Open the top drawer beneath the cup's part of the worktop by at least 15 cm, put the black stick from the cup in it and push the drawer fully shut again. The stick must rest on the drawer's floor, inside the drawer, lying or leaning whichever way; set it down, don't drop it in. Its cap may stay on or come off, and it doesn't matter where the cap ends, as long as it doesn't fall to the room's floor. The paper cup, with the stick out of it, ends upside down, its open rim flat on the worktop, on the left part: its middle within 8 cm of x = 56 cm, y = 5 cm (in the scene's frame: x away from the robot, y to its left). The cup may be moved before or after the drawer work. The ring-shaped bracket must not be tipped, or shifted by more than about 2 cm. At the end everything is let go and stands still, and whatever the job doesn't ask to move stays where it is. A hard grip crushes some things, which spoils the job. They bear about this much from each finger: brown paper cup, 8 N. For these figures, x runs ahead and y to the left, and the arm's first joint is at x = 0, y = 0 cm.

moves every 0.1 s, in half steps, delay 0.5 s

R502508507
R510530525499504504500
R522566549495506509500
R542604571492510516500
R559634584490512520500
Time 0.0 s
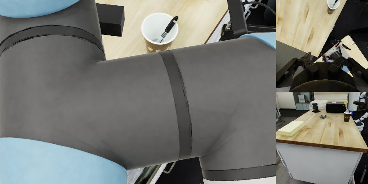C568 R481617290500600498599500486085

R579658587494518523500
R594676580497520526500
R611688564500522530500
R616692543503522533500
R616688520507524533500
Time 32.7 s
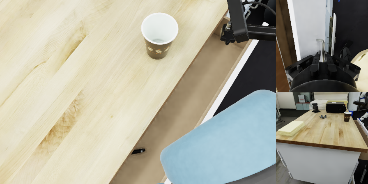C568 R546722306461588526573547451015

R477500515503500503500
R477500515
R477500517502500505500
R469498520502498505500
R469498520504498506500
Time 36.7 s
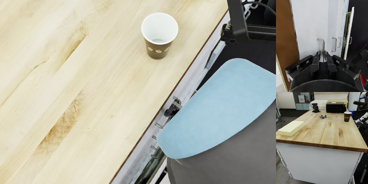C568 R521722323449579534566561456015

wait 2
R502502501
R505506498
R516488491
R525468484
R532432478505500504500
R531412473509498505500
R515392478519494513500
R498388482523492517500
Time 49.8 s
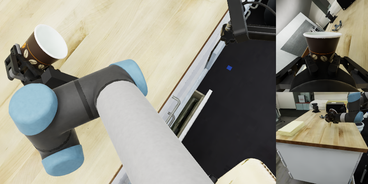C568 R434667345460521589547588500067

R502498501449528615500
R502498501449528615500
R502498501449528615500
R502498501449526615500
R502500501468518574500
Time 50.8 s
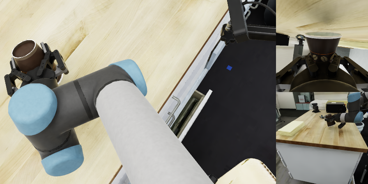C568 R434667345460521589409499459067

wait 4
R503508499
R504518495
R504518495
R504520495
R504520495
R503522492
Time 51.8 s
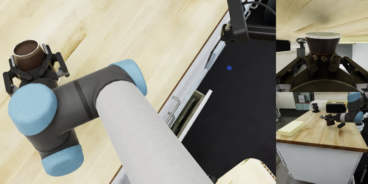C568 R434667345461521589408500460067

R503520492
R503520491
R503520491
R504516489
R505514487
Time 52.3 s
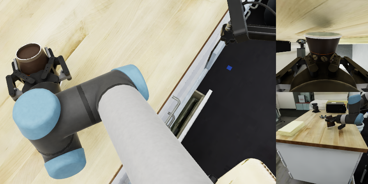C568 R435671344461521590408500460067

R505512487
R503508491
R503508491
R503508491
R504510489
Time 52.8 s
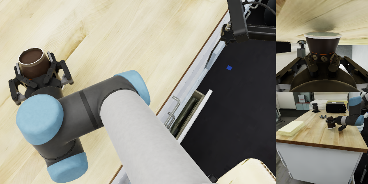C568 R436673342461521590408500460067

R503508491
R503508492
R503506492
R503508492
R503508492
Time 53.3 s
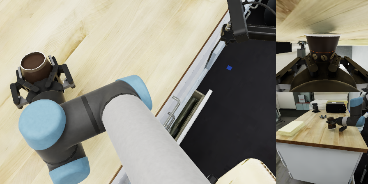C568 R437674340461521590408500460067

R503506492
R503506492
R503506492
R503506492
R503506492
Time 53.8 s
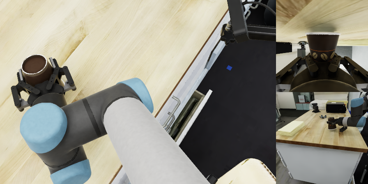C568 R437674339461521590408500460067

R503506492
R503506492
R503506492
R503506492
R502504494
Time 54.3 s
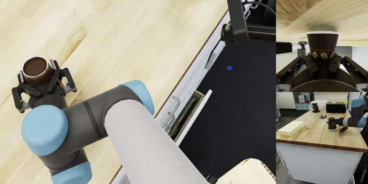C568 R438675338461521590408500460067

R501504496
R501504498
R501504498
R501504498
hold
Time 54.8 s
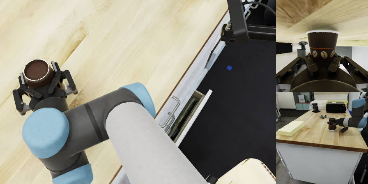C568 R438675337461521590408500460067

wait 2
R501502498500500500518
R501500498500500500518
R501500498500500500516
R501498498
R505484487
R509472476
R519436456
R523412444
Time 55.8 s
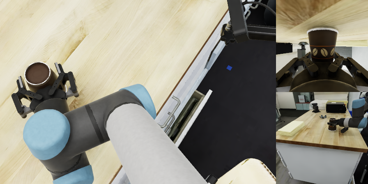C568 R438676337461521589408500460085

R526390435
R526392435
R527390433
R526390435
R515426459
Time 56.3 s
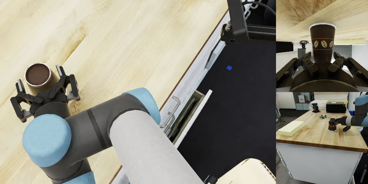C568 R441666330461521589408500460085

R504466482
R498496499
R497496501
R498496499
R498496499
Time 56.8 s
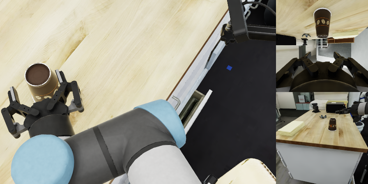C568 R448644316461522589408500460085

hold
hold
hold
hold
hold
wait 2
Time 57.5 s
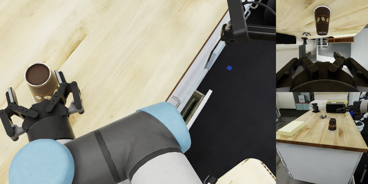C568 R447643316461521589408500460085

hold
hold
hold
hold
hold
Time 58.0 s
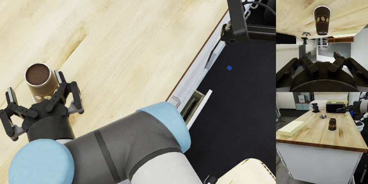C568 R447643316461521589408500460085

hold
hold
hold
hold
hold
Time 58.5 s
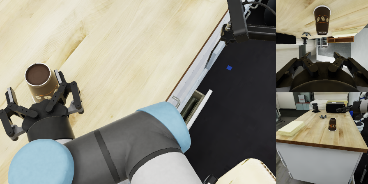C568 R447643316461521589408500460085

done
